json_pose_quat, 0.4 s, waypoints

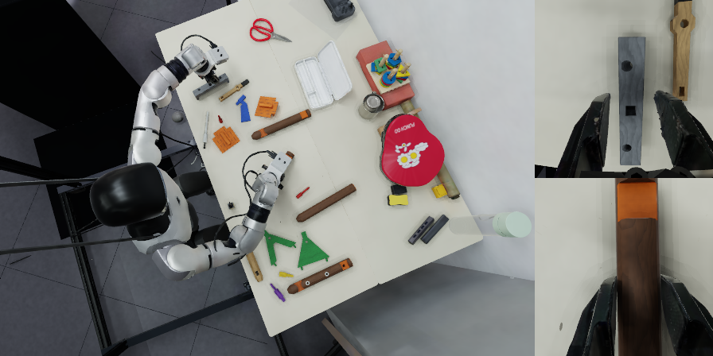R 356 24 18, 41 29 -86, 56 -83 -1, 30. L 268 422 66, 26 5 -96, 17 -98 0, 36. Camera 240 -160 1040, 7 17 -98, 93 -37 0
{"right": {"position": [0.356, 0.024, 0.018], "rotation": [0.082, -0.924, -0.280, -0.248], "gripper": 0.030}, "left": {"position": [0.268, 0.422, 0.066], "rotation": [0.012, -0.987, -0.087, -0.135], "gripper": 0.036}}

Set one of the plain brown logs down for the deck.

{"right": {"position": [0.357, 0.025, 0.014], "rotation": [0.080, -0.923, -0.280, -0.251], "gripper": 0.017}, "left": {"position": [0.267, 0.422, 0.066], "gripper": 0.037}}
